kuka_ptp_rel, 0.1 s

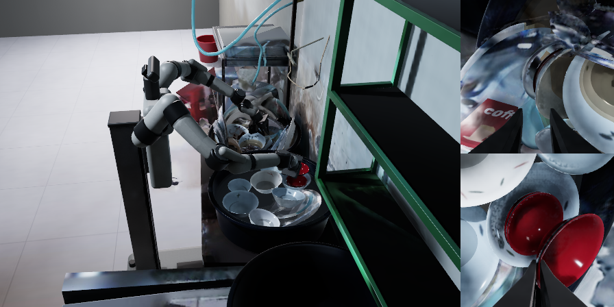R joints -47 30 -47 -68 -41 -30 -42, 584 -85 222, 33 42 -85, 51 68 53, 4. L joints -51 58 -64 -84 -26 -7 -32, 528 290 208, 47 -15 -87, -76 44 -48, 25. Camera 99 -1529 1352, 11 82 -56, 99 -13 0

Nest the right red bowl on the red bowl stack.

R: PTP_REL {A1 0.67, A2 -1.07, A3 0.51, A4 1.72, A5 -2.21, A6 -0.99, A7 1.63}
R: GRIP(0.0)
L: PTP_REL {A1 0.83, A2 -1.56, A3 0.93, A4 2.07, A5 -0.86, A6 -0.48, A7 0.13}
L: GRIP(25.5)
